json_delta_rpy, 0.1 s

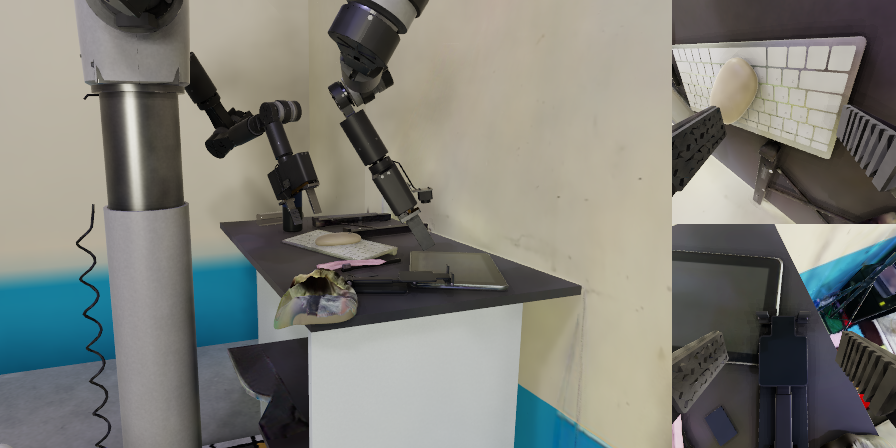R 451 -426 101, 48 -22 -85, -40 -91 1, 80. L 379 38 72, 23 -38 -90, -33 84 -44, 80. Camera -29 -1262 301, 35 92 -18, 94 -35 0

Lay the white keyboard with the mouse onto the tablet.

{"right": {"grip": 0.99}, "left": {"position": {"x": 0.0, "y": 0.9, "z": -0.6}}}
